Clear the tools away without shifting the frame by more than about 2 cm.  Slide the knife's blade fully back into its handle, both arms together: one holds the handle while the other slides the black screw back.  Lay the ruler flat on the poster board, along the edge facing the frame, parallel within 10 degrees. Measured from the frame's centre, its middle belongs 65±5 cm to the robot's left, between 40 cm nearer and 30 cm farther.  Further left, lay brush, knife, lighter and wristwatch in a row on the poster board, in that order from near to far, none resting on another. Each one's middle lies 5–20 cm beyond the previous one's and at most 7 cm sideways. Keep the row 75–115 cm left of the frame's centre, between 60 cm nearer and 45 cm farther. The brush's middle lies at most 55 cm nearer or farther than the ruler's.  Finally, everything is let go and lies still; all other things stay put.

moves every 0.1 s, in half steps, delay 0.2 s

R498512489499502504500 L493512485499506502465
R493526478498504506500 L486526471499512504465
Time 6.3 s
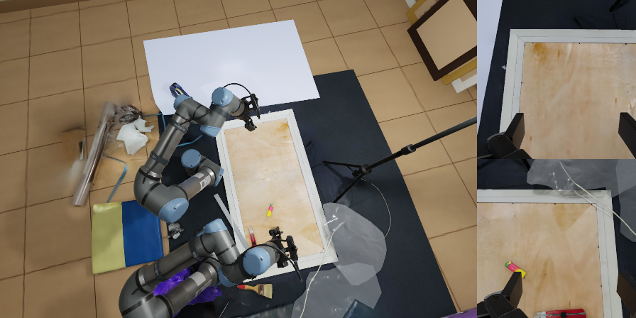C574 R551755226548587511521501402088 L522757373547588512522502402087

R489552456498506513500 L472552442499524509465
R484568443498508518500 L463570424498532513481
R480584426496510524500 L452586407499540516500
R478592422495510525500 L449590402500542517500
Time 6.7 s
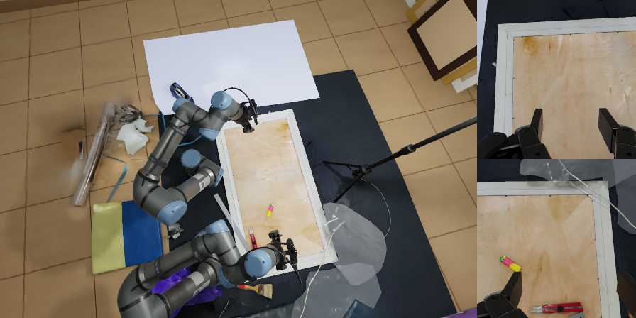C574 R550763220542590508517501402088 L518764364543590505509502400052

R479596418496510527500 L446594398502544518500
R479594418497512525500 L448594396502544518500
R477594416497512525500 L449594397505544518500
R477594416497512525500 L448592399506542516500
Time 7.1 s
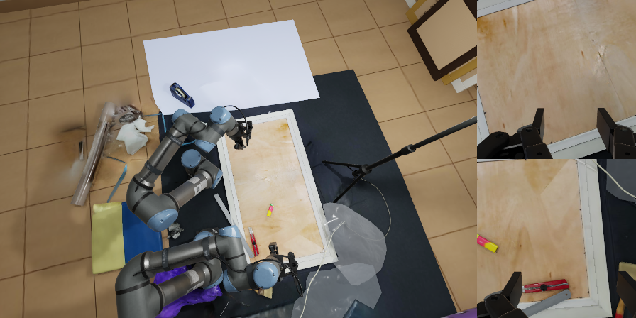C574 R546777207529596504511501401088 L510779348534594496485502401052

R479596418499510526500 L448592399506542516500
R478596419500510524500 L448592399506542516500
R478596419499510523500 L448592399509544516500
R478596422500510522500 L447592401510542514500
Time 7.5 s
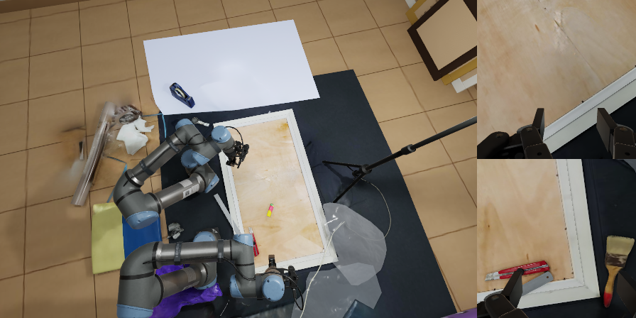C574 R542795192513599501504501400088 L500796329522597491458501409052

R479598420499510523500 L447594401509538511500
R478598422500510524500 L449594402509534511500
R480596426500510524500 L450594400509536511500
R480596430503512524500 L450594400511538512500
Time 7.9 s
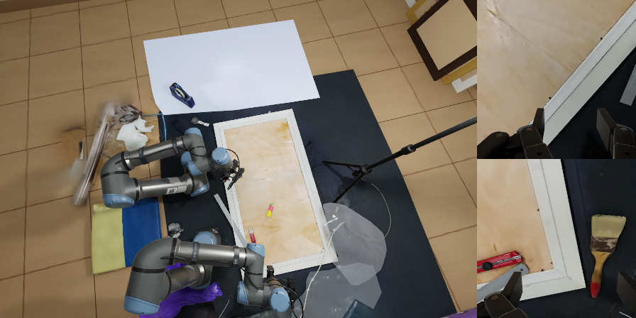C574 R538812177499600500498500400088 L491813311512599493436502423052

R483588440501508516500 L450594403512540511500
R486580447500504507500 L451594408515540510500
R488574453 L456586419510526507500
R489574456 L462576428505512503500
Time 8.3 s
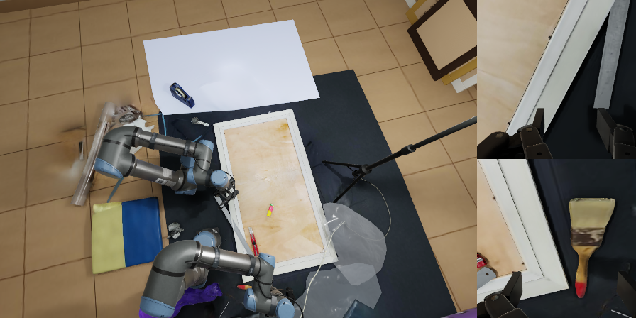C574 R535829165486599502492500400088 L482831293504600498419502441052

R491558467 L473556447
R494540477 L480542462
R497518491 L491522482
R498508496 L496510492
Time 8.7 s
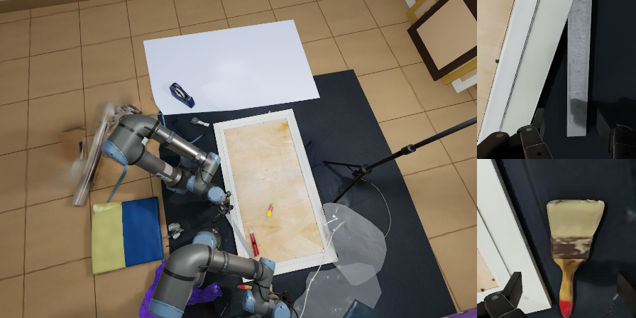C574 R533841158486599501492500400088 L475843280501600501415502448052

hold
hold
hold
R497526498500500500486 L506514485500500500488
R496550495500502500486 L512528469500500500488
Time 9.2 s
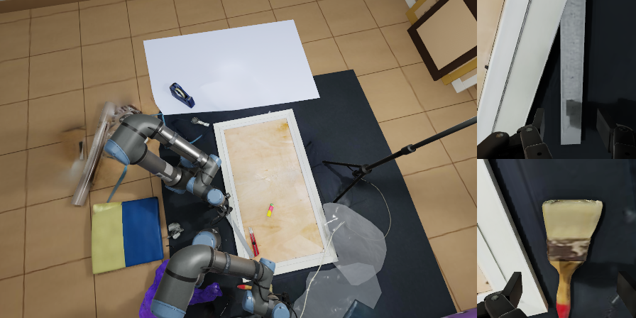C574 R533843157486599501492500400088 L475845279501600501415502448052

R495564497500502500487 L512542469500500500488
R497558498 L509542480
R498548499 L503540492
R498542499 L499534497
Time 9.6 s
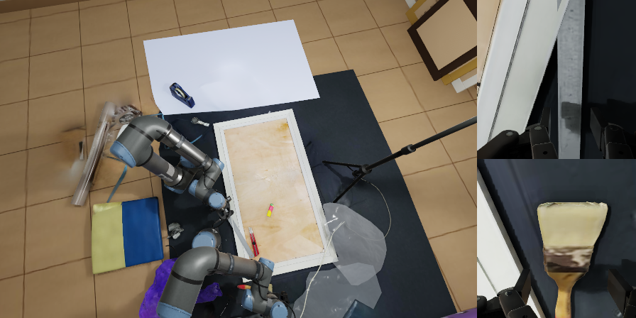C574 R532851157486599501491500400074 L476850275501600501415502448040

R498530499 L499526502
R497522501 L500520500
R500510500 L500510500
R500504500
